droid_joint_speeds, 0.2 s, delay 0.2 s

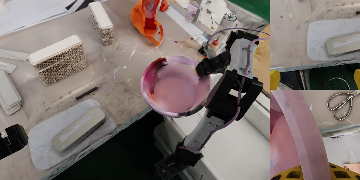R joints -55 110 102 -82 -25 -46, 265 -485 177, 34 24 -91, -10 -95 -29, 18. L joints 13 77 97 -83 6 10, 274 278 312, 47 0 -88, 3 -100 1, 94. Camera 9 22 811, 42 -27 -86, -48 -88 4

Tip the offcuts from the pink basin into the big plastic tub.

[0.36, 0.21, 0.11, 0.18, -0.13, 0.30, 1.00, 0.00, 0.00, 0.00, 0.00, 0.00, 0.00, 0.00]
